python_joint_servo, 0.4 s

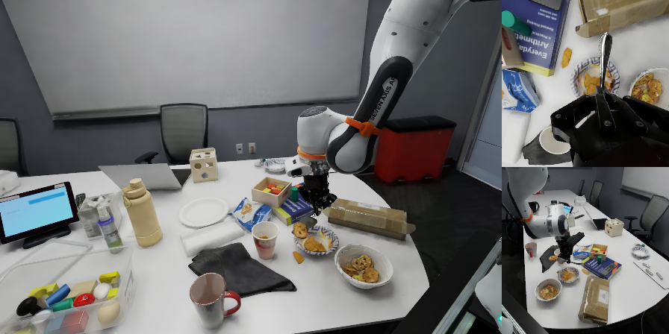R joints -9 17 17 -141 -33 156 -64, 467 63 146, 3 -15 -99, -98 -19 -1, 7. Camera 18 590 630, 77 -48 -42, -56 -83 -7
arm.servo_j([-0.161, 0.305, 0.291, -2.461, -0.573, 2.721, -1.114])
arm.gripper.move(0.007)

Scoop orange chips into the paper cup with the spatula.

arm.servo_j([-0.144, 0.406, 0.296, -2.320, -0.518, 2.663, -1.086])
arm.gripper.move(0.000)
